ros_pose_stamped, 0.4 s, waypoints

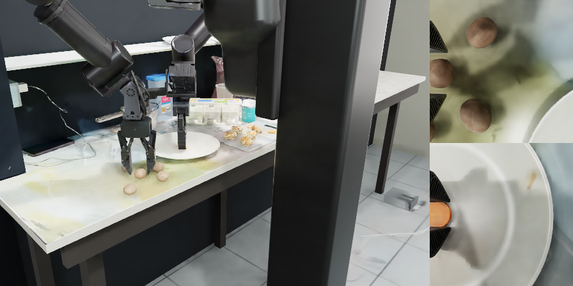R 290 -19 20, -1 0 -100, 70 -71 -1, 27. L 211 221 28, 0 0 -100, -71 -71 0, 46. Camera -658 817 517, 64 -68 -36, -73 -69 1
right_pose: {position: {x: 0.2900, y: -0.0187, z: 0.0201}, orientation: {x: -0.925, y: -0.380, z: 0.002, w: 0.003}}
right_gripper: {position: 0.0274}
left_pose: {position: {x: 0.2113, y: 0.2208, z: 0.0276}, orientation: {x: -0.923, y: 0.384, z: 0.002, w: 0.002}}
left_gripper: {position: 0.0463}

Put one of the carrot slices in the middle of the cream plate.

right_pose: {position: {x: 0.2912, y: -0.0194, z: 0.0192}, orientation: {x: -0.925, y: -0.380, z: 0.001, w: 0.002}}
right_gripper: {position: 0.0200}
left_pose: {position: {x: 0.2135, y: 0.2198, z: 0.0276}, orientation: {x: -0.923, y: 0.384, z: 0.001, w: 0.000}}
left_gripper: {position: 0.0459}
